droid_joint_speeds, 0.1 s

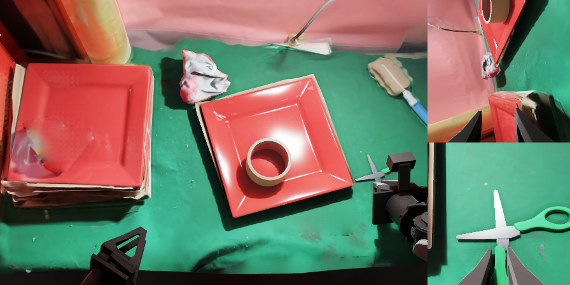R joints -36 -76 88 121 -85 -2 -41, 396 -298 11, 62 7 -78, 10 -99 -1, 15. L joints -37 79 -29 -140 -49 31 -8, 284 172 143, 77 -50 -40, -31 25 -92, 31. Camera 166 49 946, 34 -1 -94, -3 -100 0

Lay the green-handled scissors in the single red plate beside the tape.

[-0.18, -0.28, -0.16, 0.50, -0.35, -0.34, -0.16, 0.94, 0.00, 0.00, 0.00, 0.00, 0.00, 0.00, 0.00, 0.66]
